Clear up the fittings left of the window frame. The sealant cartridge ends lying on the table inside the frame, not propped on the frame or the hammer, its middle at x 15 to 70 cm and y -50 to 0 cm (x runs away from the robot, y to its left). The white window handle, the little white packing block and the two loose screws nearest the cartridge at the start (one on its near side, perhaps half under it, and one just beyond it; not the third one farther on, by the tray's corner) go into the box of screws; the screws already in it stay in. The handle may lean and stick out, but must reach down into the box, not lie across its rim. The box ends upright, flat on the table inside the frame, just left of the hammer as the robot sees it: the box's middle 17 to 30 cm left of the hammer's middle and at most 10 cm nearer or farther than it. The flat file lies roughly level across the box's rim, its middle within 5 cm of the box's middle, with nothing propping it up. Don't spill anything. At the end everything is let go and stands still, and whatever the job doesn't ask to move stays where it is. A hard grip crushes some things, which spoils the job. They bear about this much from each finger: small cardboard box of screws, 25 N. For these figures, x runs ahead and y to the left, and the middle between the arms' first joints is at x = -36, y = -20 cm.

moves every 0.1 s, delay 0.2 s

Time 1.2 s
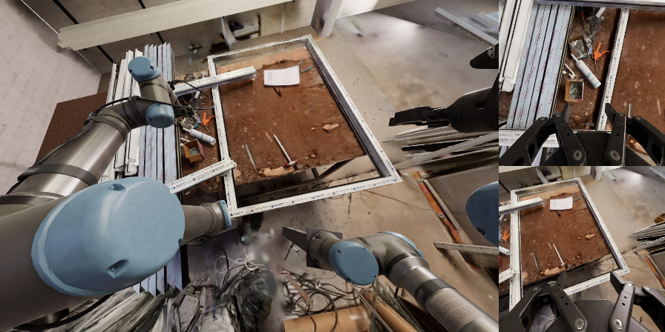C568 R599587312508588548599498487087 L404645370484597517589507545074

L485568539490479501500
L486568539489480501500
L486569539489480500500
L486569539490480500500
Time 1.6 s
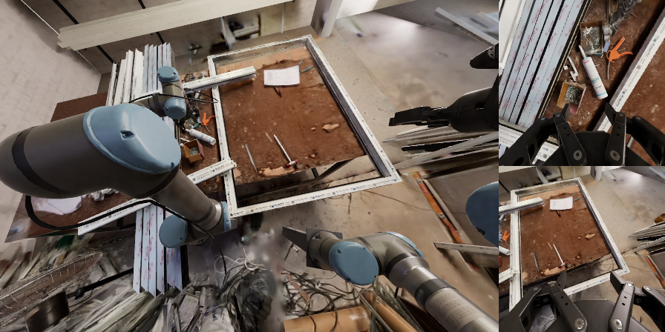C568 R599587312508588548599498487087 L398670384481598500575514565074

L486567537490480501500
L487563535491482501500
L489552530492485501500
L492543524494488500500
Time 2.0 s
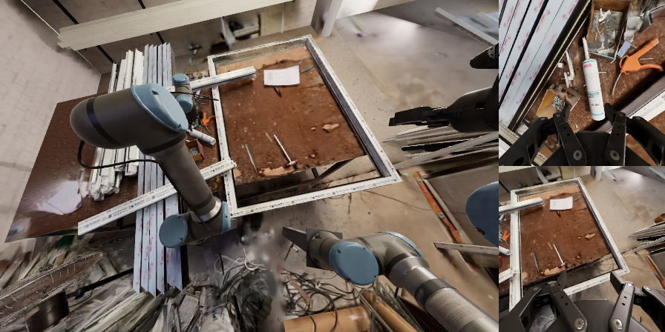C568 R599587312508588548599498487087 L393694397483597482556524579074

L494527515496492500500
L495517509497494500500
L498507503
L498503502
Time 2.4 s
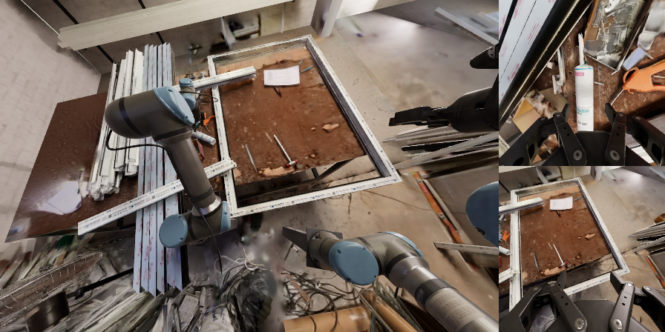C568 R599587312508588548599498487087 L391708405486595473545530584074

hold
hold
L497510494
L494519488500498500500
L493530484
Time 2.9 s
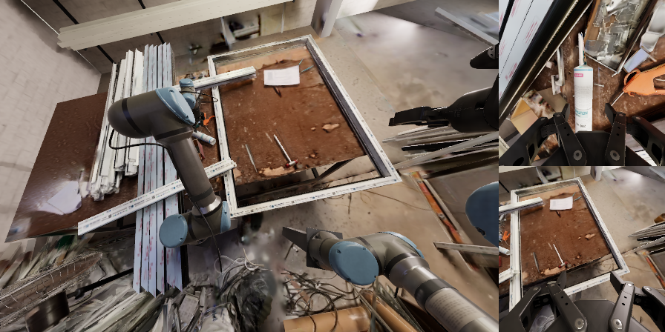C568 R599587312508588548599498487087 L390710406486595472543531585074

L494532487
L496528491
L496521493
L497510496500500500460
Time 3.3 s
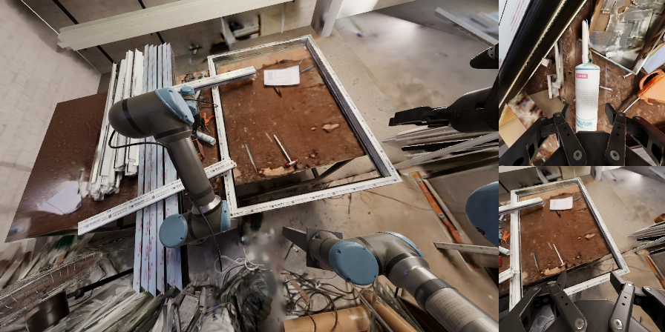C568 R599587312508588548599498487087 L388719401487595472542531585074

L499504498500500500460
L500500500500500500460
L500500500500500500460
L500500500500500500460
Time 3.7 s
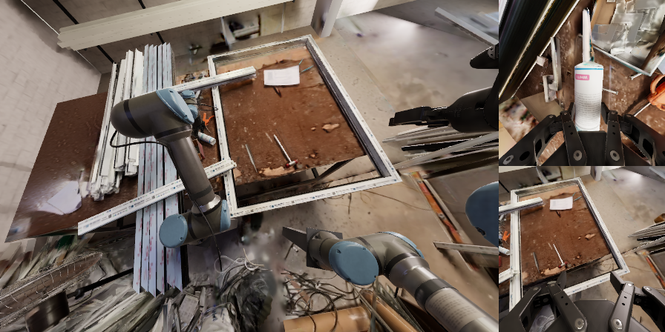C568 R599587312508588548599498487087 L387723400487595472542531585053

L500500500500500500460
L500487500500500500460
L500474500
L502452501
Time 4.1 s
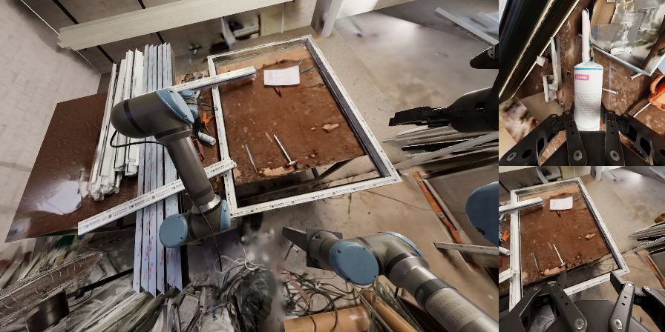C568 R599587312508588548599498487087 L388723400487595472542531585050

L505440503
L529443511501498500490
L552456517501496500490
L573479523501495500490
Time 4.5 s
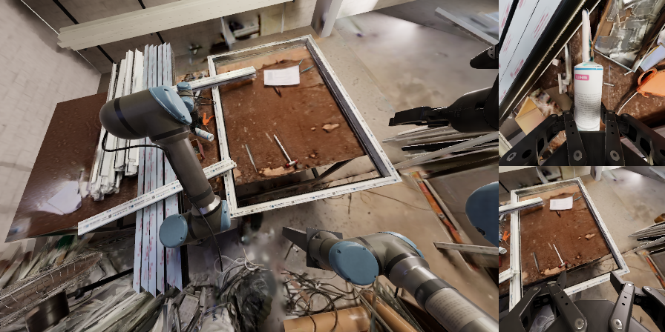C568 R599587312508588548599498487087 L389707400487595471541532585050

L576491524500495500490
L578501524500495500490
L578502523500494500490
L578503523500494500490
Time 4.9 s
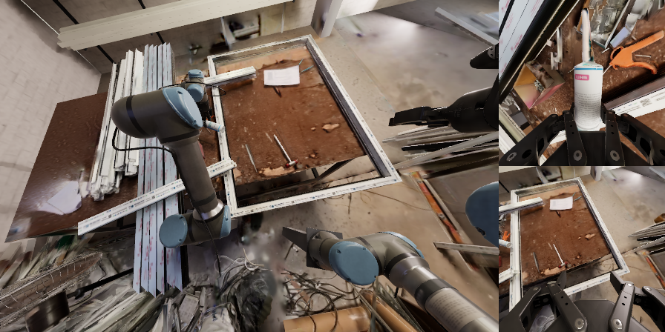C568 R599587312508588548599498487087 L414699408489595471536531588050

L579503524500494500490
L578503523500495500490
L578502523500495500490
L579503523500495500490
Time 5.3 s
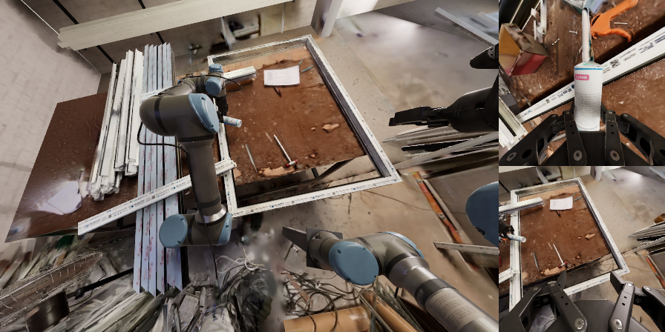C568 R599587312508588548599498487087 L442700416491595470530531590050

L579503524500494500490
L579504523500494500490
L578504523500494500490
L562523518500496500490
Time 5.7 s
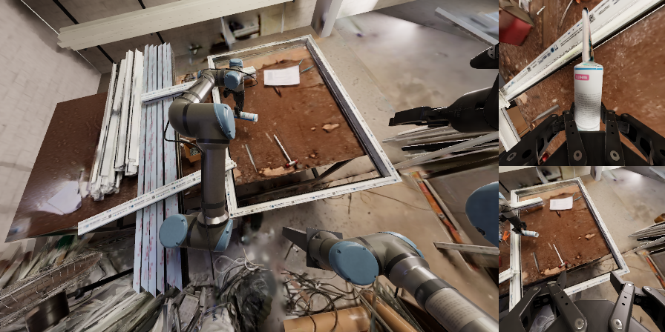C568 R599587312508588548599498487087 L470701425493595470523531592050

L547542513500497500490
L522552505
L510546502
L500533500
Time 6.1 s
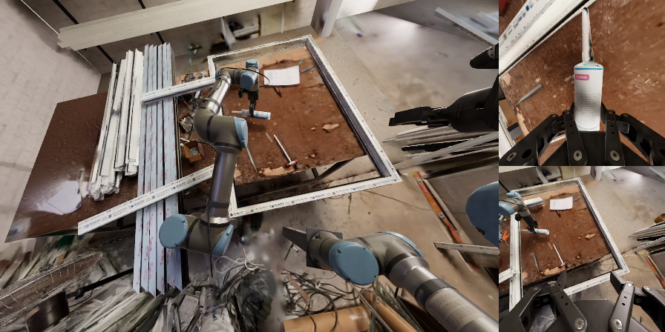C568 R599587312508588548599498487087 L491711431495595469518531593050

L500524500
L500511500500500501519
L500504500501500500519
L500500500501500500519
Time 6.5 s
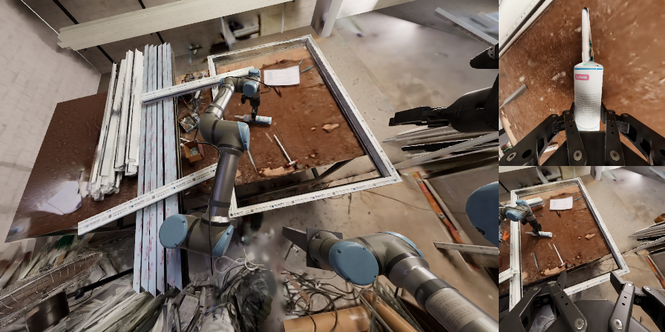C568 R599587312508588548599498487087 L493722431495595469518532593050

L501500500500500500513
L500497502
L500499501
hold
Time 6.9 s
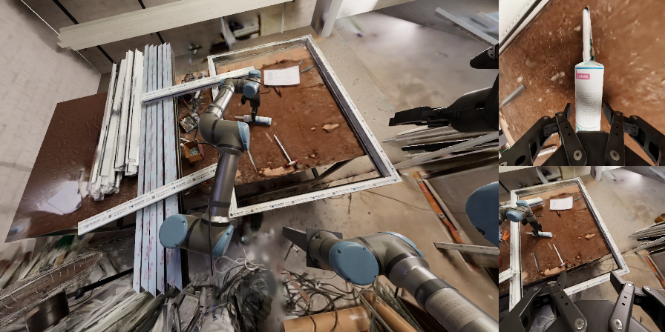C568 R599587312508588548599498487087 L493723431494595469518531593068

hold
L501498500
L501498500
hold
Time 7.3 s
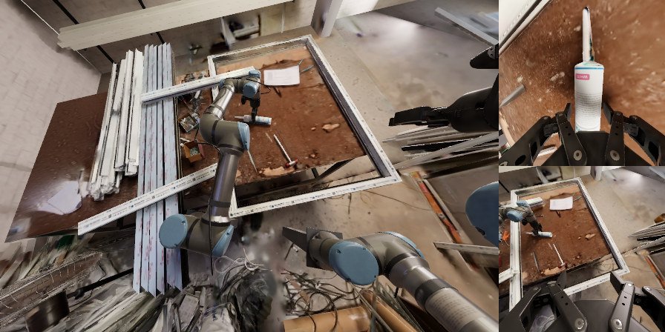C568 R599587312508588548599498487087 L493723431494595469518532593068

hold
hold
L500489504
L501477508
L499459508
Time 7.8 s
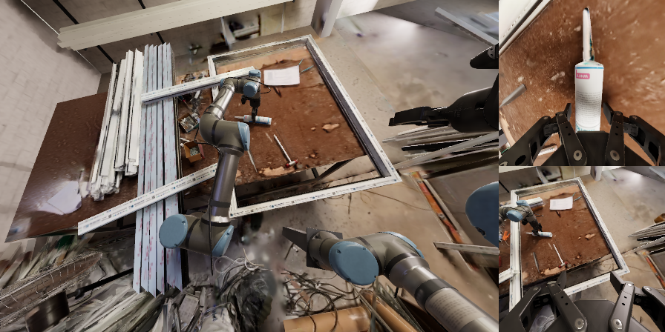C568 R599587312508588548599498487087 L493723431494595469518531593068

L495451504500499500500
L468463496503491501460
L443478492505484502460
L423496484506479502460
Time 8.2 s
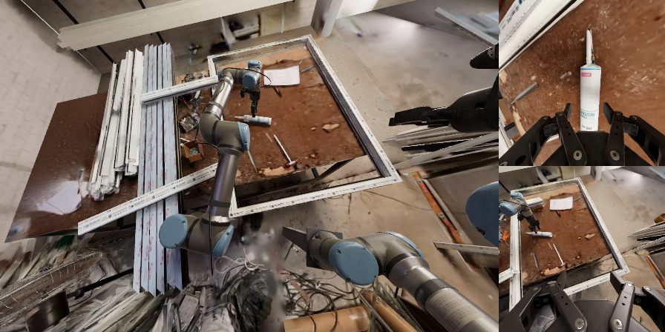C568 R599587312508588548599498487087 L492709433494595469517531594068

L421498486506478502469
L423503486506479502486
L423503486506479502492
L424502486506479502500
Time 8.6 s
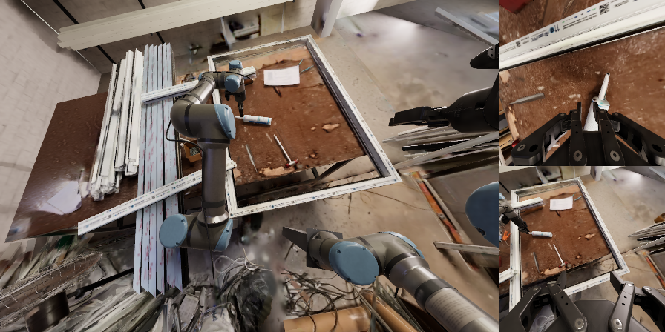C568 R599587312508588548599498487087 L467706429499597476493524597023

L423502486506479502500
L424502486506479502500
L423503486506479503500
L424502486506478503500
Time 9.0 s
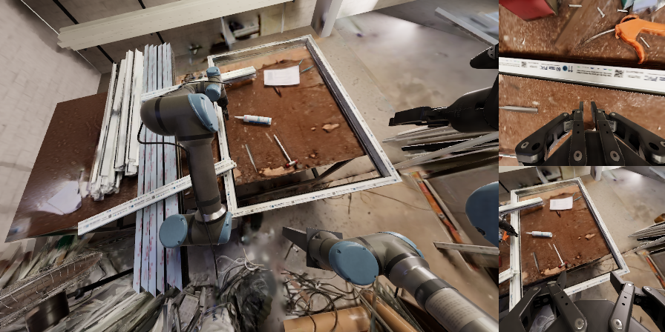C568 R599587312508588548599498487087 L439706424502599483467516593019

L423502486506479502500
L423502485507479502500
L423502486507479502500
L430512486506480502500
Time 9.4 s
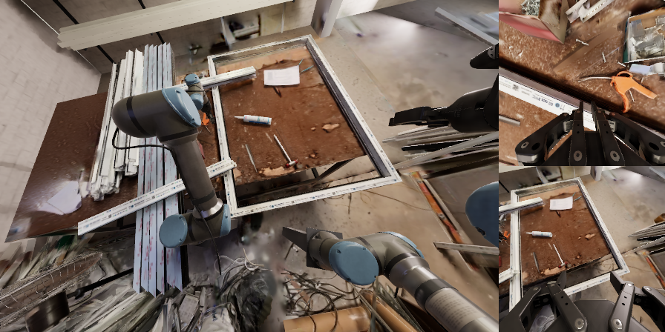C568 R599587312508588548599498487087 L412707419502600492443508582019

L436521488505482502500
L461534492503489501500
L482541495501495500500
L498535498
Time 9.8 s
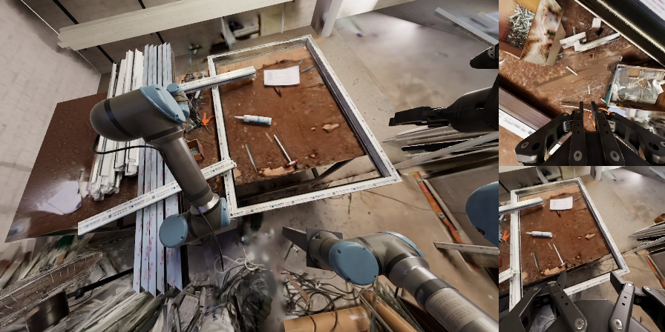C568 R599587312508588548599498487087 L387711415500600500425500566019

L499524498
L499511498
L499506499
L499503499
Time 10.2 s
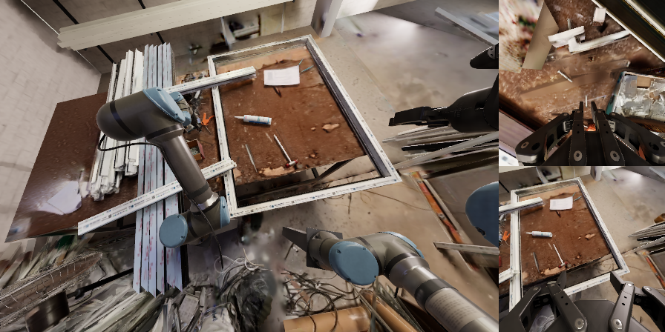C568 R599587312508588548599498487087 L385722414500600500423500564019

L500503499
L500502499
L500502499
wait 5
L500501500
L500502500
L500503500
L500503500
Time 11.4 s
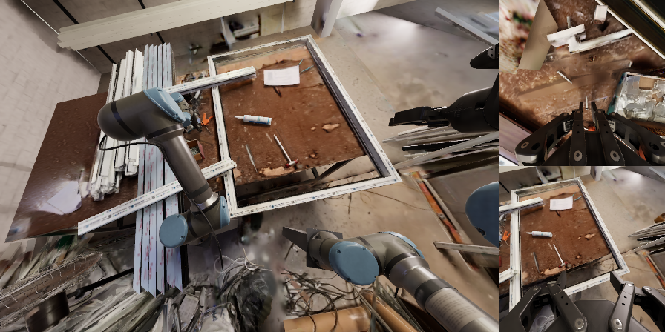C568 R599587312508588548599498487087 L385723414500600500423500564019

L500502500500499500500
L501502500
hold
L501502500
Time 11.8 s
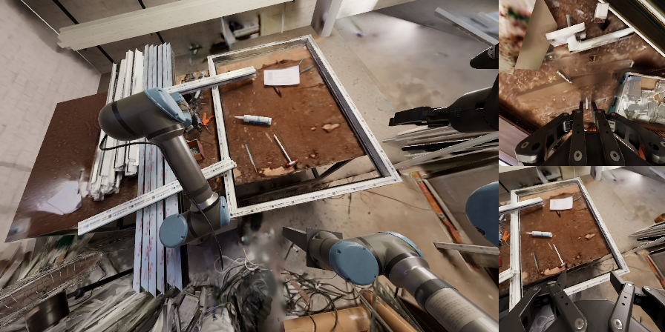C568 R599587312508588548599498487087 L385724414500600500423500564019

L500503500
L500503500
L501503500
L500502500
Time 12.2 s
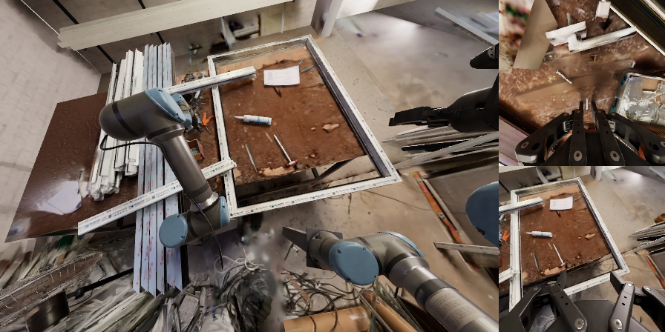C568 R599587312508588548599498487087 L385725414500600500423500564019

L500503500
L500502500
L500502500
hold
